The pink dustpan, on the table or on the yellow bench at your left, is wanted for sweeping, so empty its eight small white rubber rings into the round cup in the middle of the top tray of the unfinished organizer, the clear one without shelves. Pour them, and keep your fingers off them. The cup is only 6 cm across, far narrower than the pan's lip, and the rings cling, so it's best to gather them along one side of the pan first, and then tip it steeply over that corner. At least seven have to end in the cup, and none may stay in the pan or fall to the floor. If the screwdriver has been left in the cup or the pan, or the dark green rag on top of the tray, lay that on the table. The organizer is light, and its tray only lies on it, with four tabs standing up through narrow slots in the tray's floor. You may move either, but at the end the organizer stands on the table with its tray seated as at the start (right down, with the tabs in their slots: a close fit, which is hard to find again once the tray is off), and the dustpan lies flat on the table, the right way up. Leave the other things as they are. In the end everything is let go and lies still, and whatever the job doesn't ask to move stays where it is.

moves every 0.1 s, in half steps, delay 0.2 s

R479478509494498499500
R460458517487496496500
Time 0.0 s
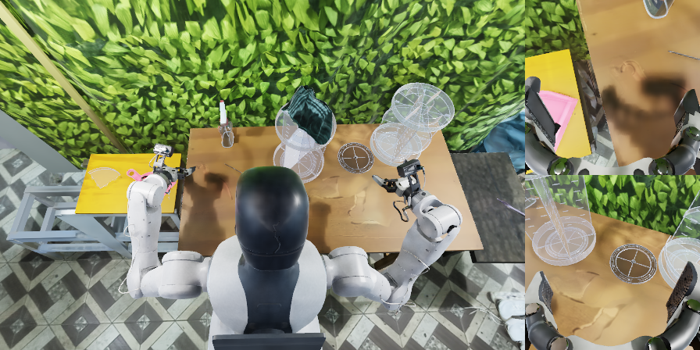C562 R604730379461526588591495542121e605775280 L411762403523558578597494475121e390773290

R437438529482492488500e588398506
R426432536478490487500e598362509
R419440545474488483500
R420442549474490483500
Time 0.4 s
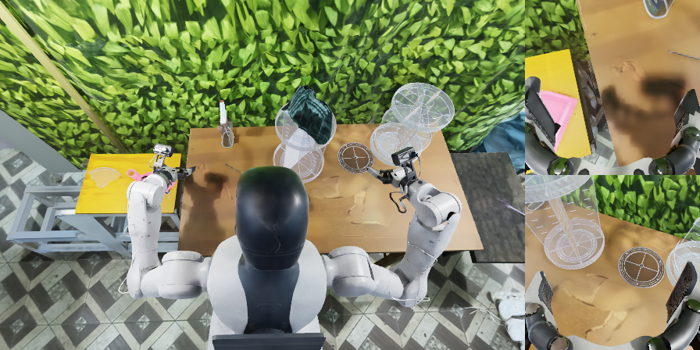C562 R595720383459535584590498545121e615761283 L411762403523558578597494475121e390773290

R422442551471490482500
R422442553471490482500
R434454549478494483500
R443468542482496484500
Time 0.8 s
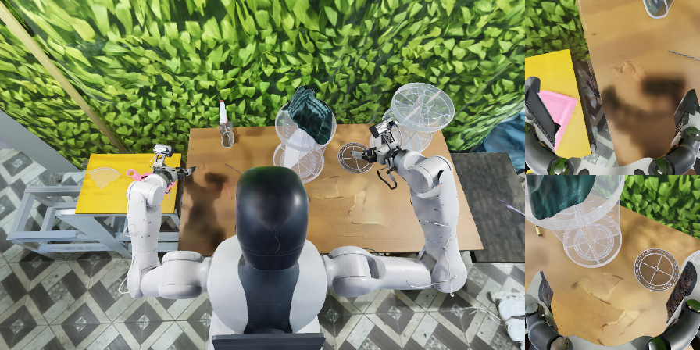C562 R578708393456554572585501552121e627727290 L411762403523558578597494475121e390773290

R446474537480496487500
R467482525487498492500
R465484525491498491500
R454480530487496492500
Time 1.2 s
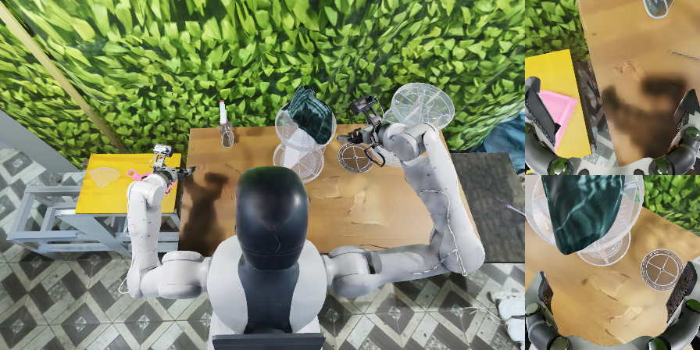C562 R566701400458566562583501555121e623697298 L411762403523558578597494475121e390773290

R440476534484494488500
R463486523491498491500
R463498523495498493500
R459502528493498493500
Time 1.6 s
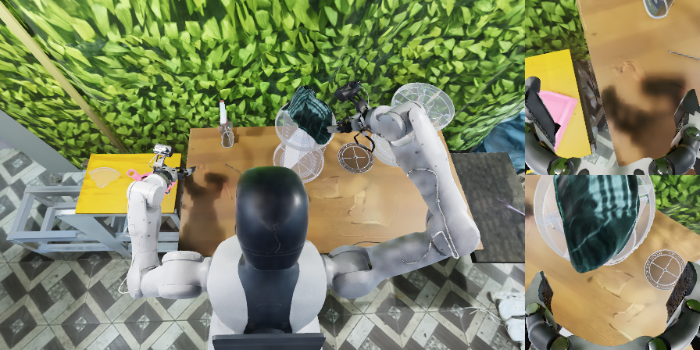C562 R558697406461574555582501557121e614684306 L411762403523558578597494475121e390773290

R455504528493498493500
R465504523493500493500
R476504515496500497500e468474514
R483508512e478480505
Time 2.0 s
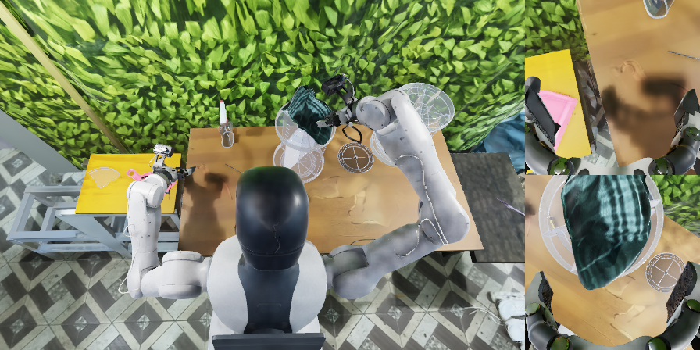C562 R550697410464578552582500558121e607678312 L411762403523558578597494475121e390773290

R491510511
R491510509500500498500
R493510507
R495510509
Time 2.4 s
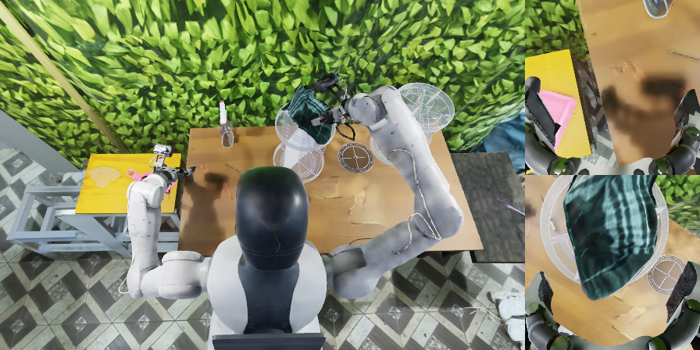C562 R547698413464579551581499558121e603675314 L411762403523558578597494475121e390773290

R495508509
R495510507
R495510507
R497508506498500498500
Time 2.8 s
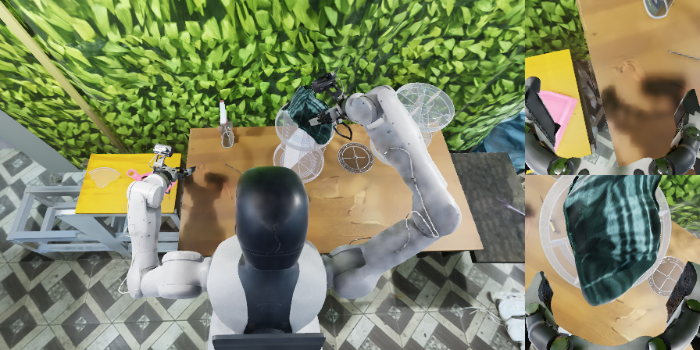C562 R545700414464579550581499558121e602674315 L411762403523558578597494475121e390773290

R499506504
hold
hold
hold
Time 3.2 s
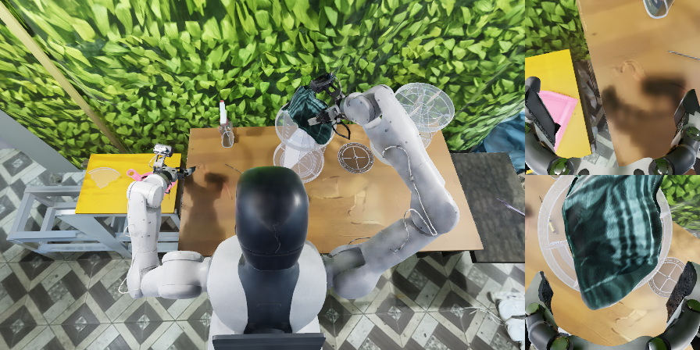C562 R545701415465579550581499558121e601674316 L411762403523558578597494475121e390773290

R496504503502500498500
R495504505503500496500
R493504507503500494500
R493502507503500494500
R491504507503500494500
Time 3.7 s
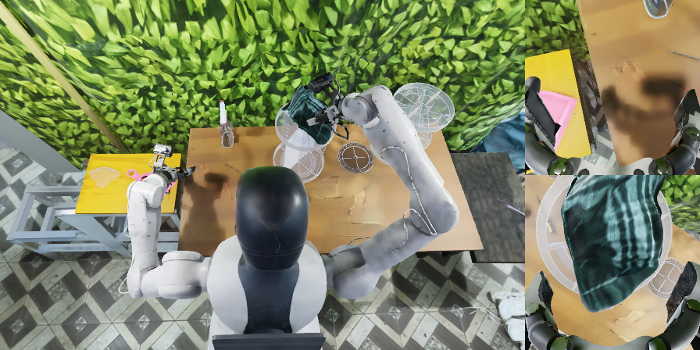C562 R544701416466579551581497558121e601674316 L411762403523558578597494475121e390773290

R495504507
R493504507503500496500
R495504507505500493500
R493506505503500494500
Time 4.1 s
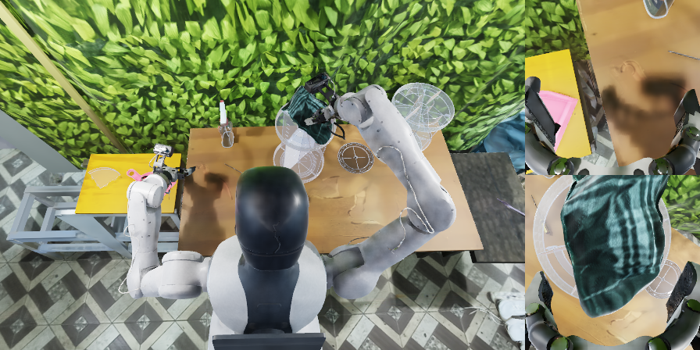C562 R542702417469579552581493558121e599673317 L411762403523558578597494475121e390773290

R493502507503500494500
R493502507505500493500
R493504507505502493500
R493504507503500494500
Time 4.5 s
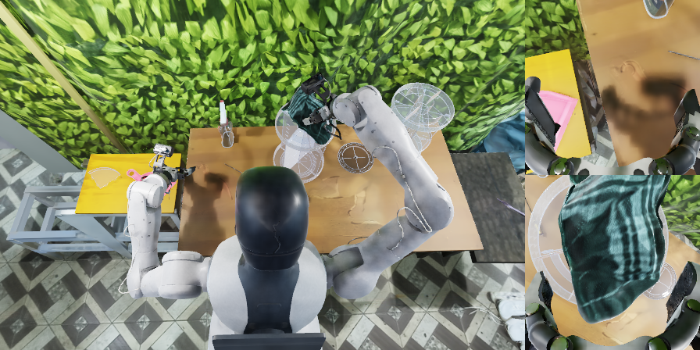C562 R541703418473579555580488558121e598672317 L411762403523558578597494475121e390773290

R491500507503500496500
R493500507503500496500
R495504507503500496500
R493508507503500496500
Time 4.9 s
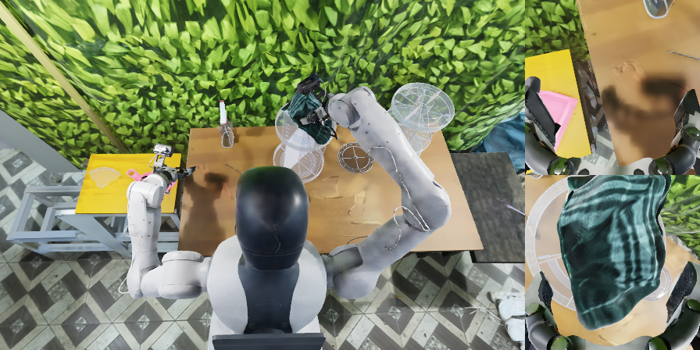C562 R539703420476579557580483557121e596671318 L411762403523558578597494475121e390773290

R495510507503500494500
R493508507503500494500
R493506507503500496500
R495508507503500496500
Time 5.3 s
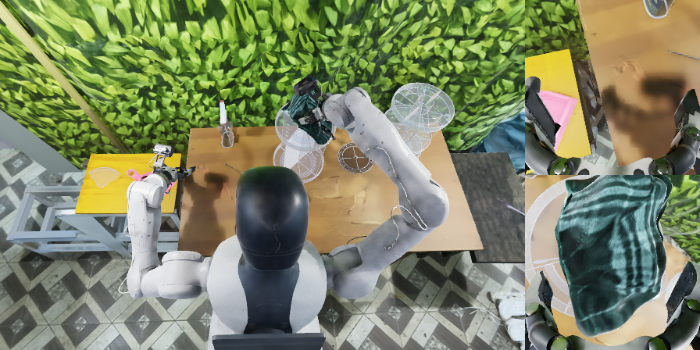C562 R538704421479578559579479557121e595670318 L411762403523558578597494475121e390773290

R495508507503500496500
R495508507503500494500
R495506505
R497508504
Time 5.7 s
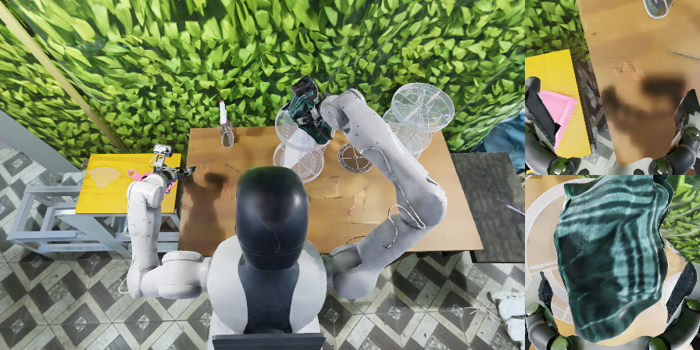C562 R537705422481577561579475556121e593670319 L411762403523558578597494475121e390773290

R499510506
R501512506
R501512504
R501512504
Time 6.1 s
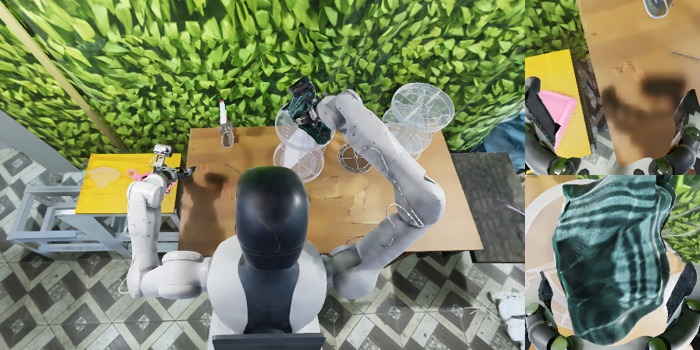C562 R536706423482577561578474556121e592669320 L411762403523558578597494475121e390773290

R501512506
R501512506502500498500
R501510506
R501510504
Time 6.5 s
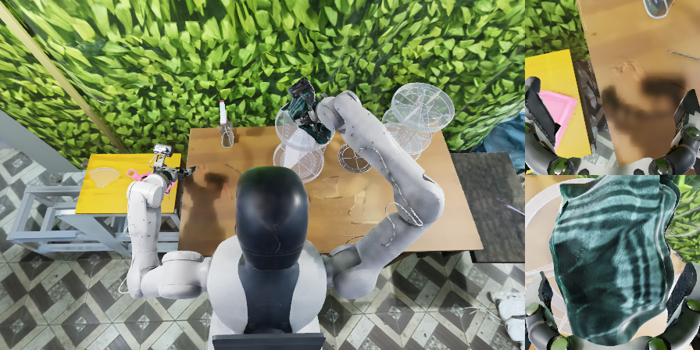C562 R536708424482577561578473556121e592670320 L411762403523558578597494475121e390773290

R501510504
R501512504
R501514506
R503514506
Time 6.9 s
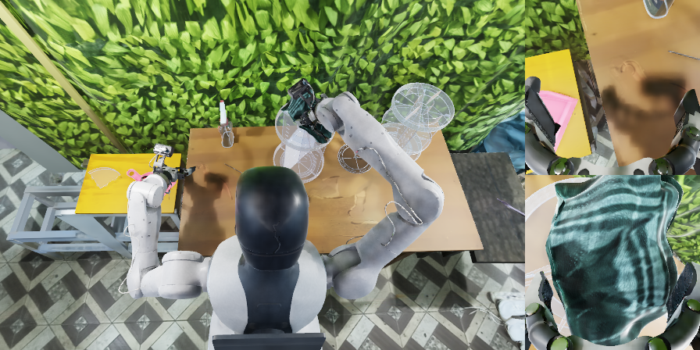C562 R536710425483577562578472556121e592670321 L411762403523558578597494475121e390773290

R503514504
R501514504
R501514504
R502514502
